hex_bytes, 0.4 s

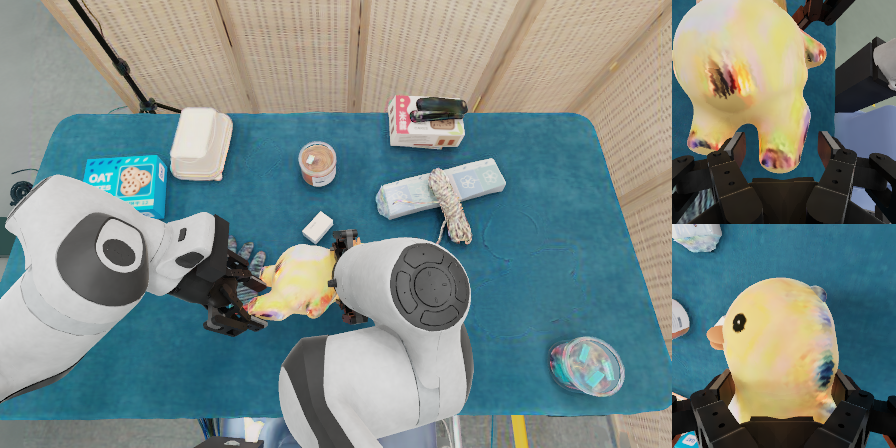R 9 594 139, -21 94 25, 11 28 -95, 79. L -127 593 88, 59 77 -22, 15 -37 -92, 64. Camera 759, 0 93 36, 100 0 0

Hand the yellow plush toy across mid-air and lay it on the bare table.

8008008008008008008727F9801848800800800B8B
